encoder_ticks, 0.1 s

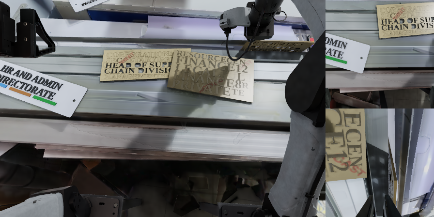R joints 3 132 125 -70 9 -84, 504 -230 109, 24 -14 -96, 97 -5 24, 12. L joints 12 76 99 -85 7 10, 272 269 308, 47 -2 -88, 0 -100 2, 98. Camera 48 -1 551, 42 6 -91, 6 -100 -4
2082,3552,3473,1255,2146,1087,12,2187,2916,3173,1082,2124,2164,98

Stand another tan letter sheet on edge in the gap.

2109,3616,3532,1242,2111,1140,3,2187,2916,3173,1082,2124,2164,98
